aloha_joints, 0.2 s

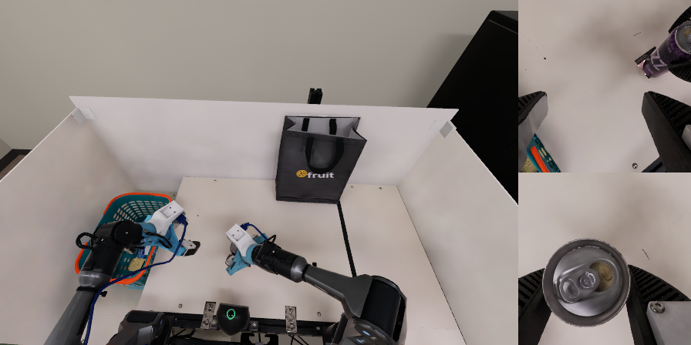R joints 58 89 -56 -11 30 18, 227 41 114, 36 42 -83, 76 -65 0, 56. L joints -2 58 -55 -20 67 42, 234 210 211, 41 -33 -85, -61 -79 0, 93. Camera -66 -39 886, 65 3 -76, 5 -100 1
[-0.030, 1.015, -0.955, -0.355, 1.163, 0.741, 0.99, 1.009, 1.554, -0.986, -0.195, 0.517, 0.317, 0.60]

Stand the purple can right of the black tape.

[-0.030, 1.015, -0.955, -0.355, 1.163, 0.741, 1.00, 1.007, 1.547, -0.991, -0.189, 0.528, 0.308, 0.52]
